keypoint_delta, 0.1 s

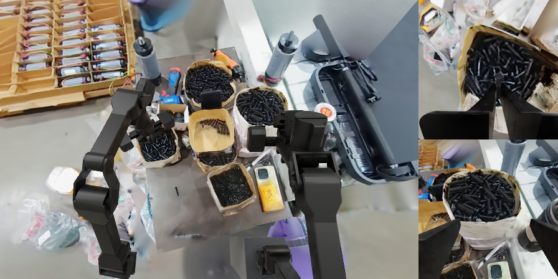R 187 566 273, -1 63 77, 100 1 1, 85. L -202 752 312, -1 100 -4, 85 3 53, 4. Camera 858, 0 92 39, 100 0 0

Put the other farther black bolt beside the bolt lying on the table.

R500500500499500500499500500 L500489500496501498504501503
